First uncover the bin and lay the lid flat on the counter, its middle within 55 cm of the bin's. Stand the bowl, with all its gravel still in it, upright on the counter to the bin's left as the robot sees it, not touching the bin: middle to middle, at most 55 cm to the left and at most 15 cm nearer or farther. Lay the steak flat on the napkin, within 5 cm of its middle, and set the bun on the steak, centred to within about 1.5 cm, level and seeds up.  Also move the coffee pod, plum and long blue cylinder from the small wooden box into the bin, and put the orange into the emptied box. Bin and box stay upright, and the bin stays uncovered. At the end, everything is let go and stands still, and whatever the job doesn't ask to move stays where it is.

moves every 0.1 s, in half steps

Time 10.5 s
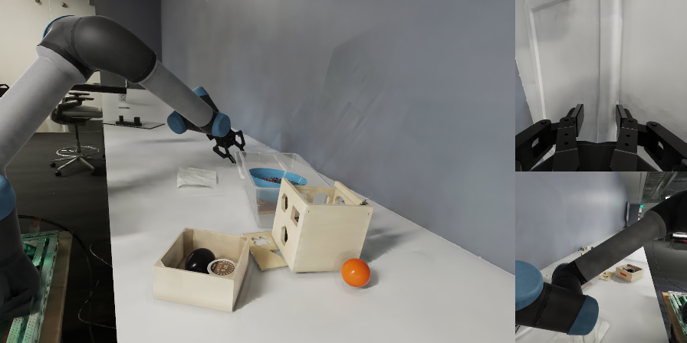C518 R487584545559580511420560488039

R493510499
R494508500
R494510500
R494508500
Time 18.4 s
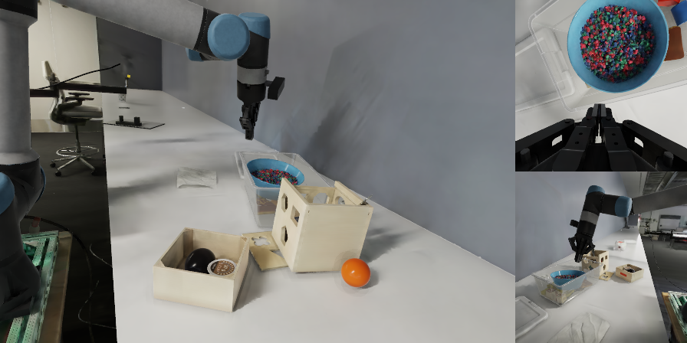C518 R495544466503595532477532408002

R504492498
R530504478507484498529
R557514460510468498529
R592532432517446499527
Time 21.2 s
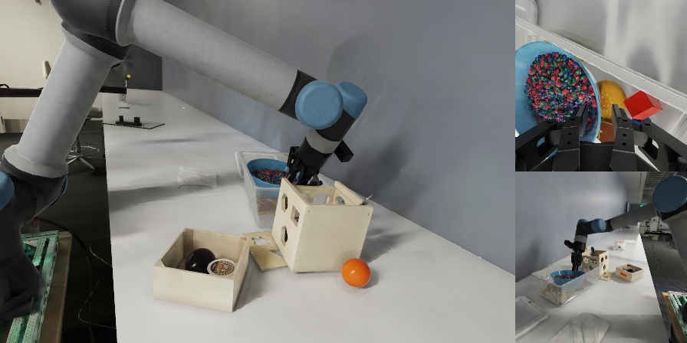C518 R527572446474586543542550425030

R495502503500500503470
R495502503499500501472
R497502503499500501488
R497504503
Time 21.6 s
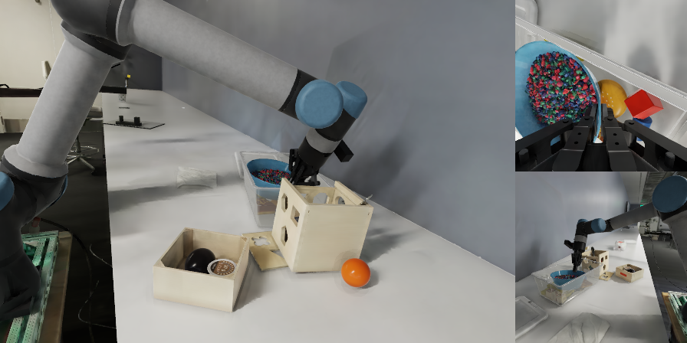C518 R527572446474586543541551424005

R497504503
R497504503
R497504503
R497504503
R497504503
R499504501
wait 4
R497480500
R496456502
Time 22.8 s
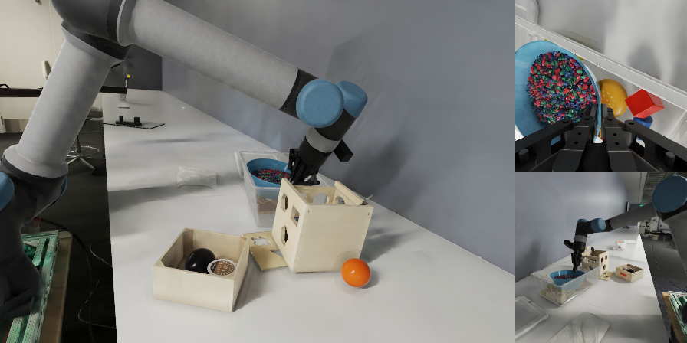C518 R526570447473586543541551424005

R496442502
R496440502
R499460501
R500476500
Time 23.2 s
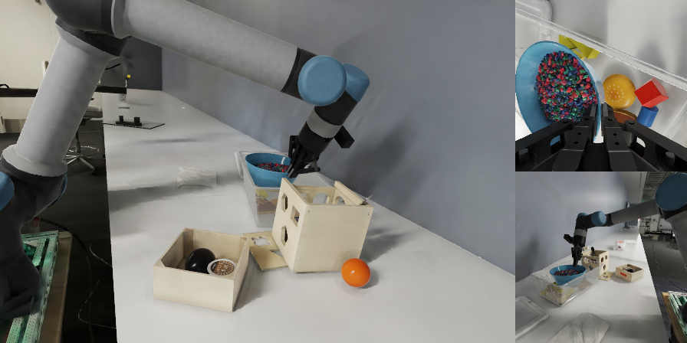C518 R526563447472586543541551424005

R501490501
R503490500
R503490500
R503490500
R501494499
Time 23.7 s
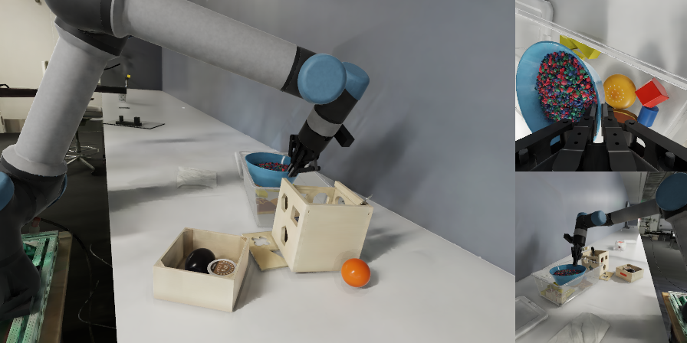C518 R526562447473586543541551424005

R501496499
hold
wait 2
R501512499
R503528497501500501495
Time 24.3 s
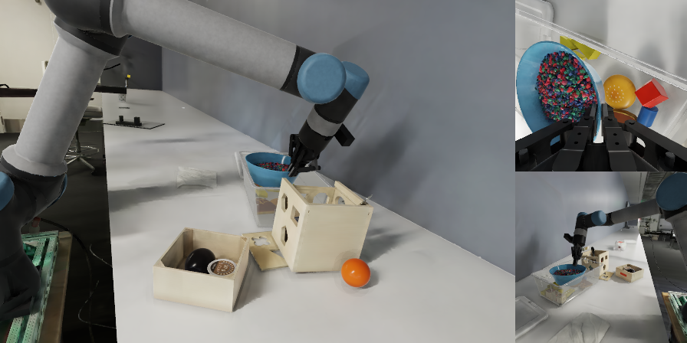C518 R526563447473586543541551424005

R503540497503500503495
R503544497
R501546496504500504495
R501546496
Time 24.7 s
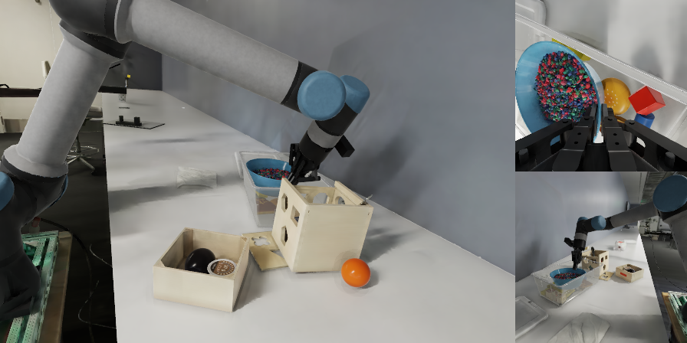C518 R527569446473585545541553426005

R500534497
R499520499
R497512497500500503514
R496510499500500503511
